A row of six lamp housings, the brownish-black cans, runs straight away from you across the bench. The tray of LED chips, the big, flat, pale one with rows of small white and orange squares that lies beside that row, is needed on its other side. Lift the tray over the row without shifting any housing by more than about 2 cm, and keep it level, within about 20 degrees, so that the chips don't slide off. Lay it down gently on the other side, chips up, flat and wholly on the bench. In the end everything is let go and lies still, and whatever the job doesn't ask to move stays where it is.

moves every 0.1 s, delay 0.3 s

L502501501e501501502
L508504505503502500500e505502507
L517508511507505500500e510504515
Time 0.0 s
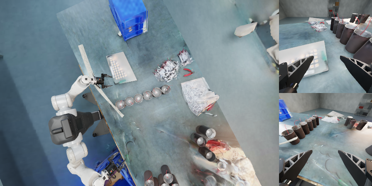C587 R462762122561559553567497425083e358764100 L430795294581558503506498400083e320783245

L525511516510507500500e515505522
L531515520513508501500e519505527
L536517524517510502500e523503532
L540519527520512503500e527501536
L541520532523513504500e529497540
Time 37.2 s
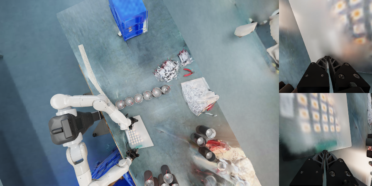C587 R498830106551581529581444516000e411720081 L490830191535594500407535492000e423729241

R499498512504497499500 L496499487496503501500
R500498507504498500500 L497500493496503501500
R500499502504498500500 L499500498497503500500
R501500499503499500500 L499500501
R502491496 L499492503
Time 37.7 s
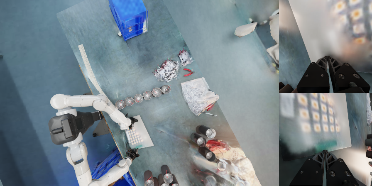C587 R498829106551581531581443516000e412720082 L490830191535594498406535492000e423728242

R502483493 L500483506
R500467494499500500540 L501464505500500500540
R497454496499500500540 L500450502500500500540
R498448497498499500540 L502443499500501499540
R497448498499499501540e505444524 L500445499500501500540
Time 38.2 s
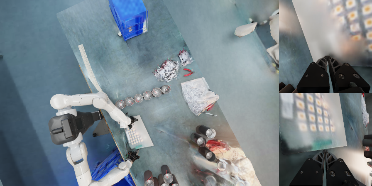C587 R499823105551579534581442514006e413713083 L489825193534594495406534494005e424724247

R499469500500499500538e504467516 L500467499500500499538e498482507
R499493499499500500522 L501490499500500499522
R497503500500500501507 L498502499500501500507
hold
hold
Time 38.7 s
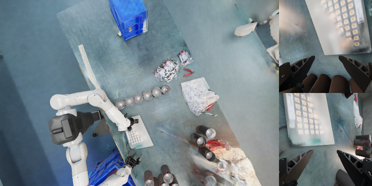C587 R499802105551579534580442514081e417689092 L490803193534594495406534493081e423710252

hold
hold
hold
hold
hold
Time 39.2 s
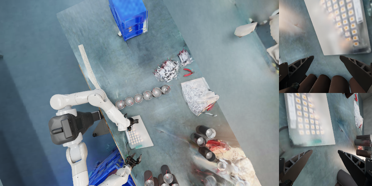C587 R499802105550579534581443515082e417689092 L490803193535594495406534494081e423710252

hold
hold
hold
hold
hold
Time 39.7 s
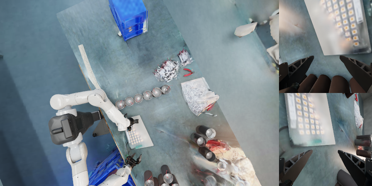C587 R499802105550579534581443515082e417689092 L490803193535594495406535494081e423710252

hold
hold
hold
hold
hold
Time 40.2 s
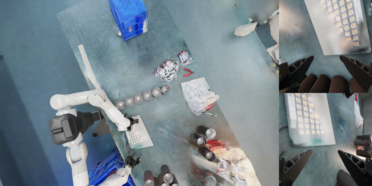C587 R499802105550579534581443515082e417689092 L490803193535594495406535494081e423710252

done
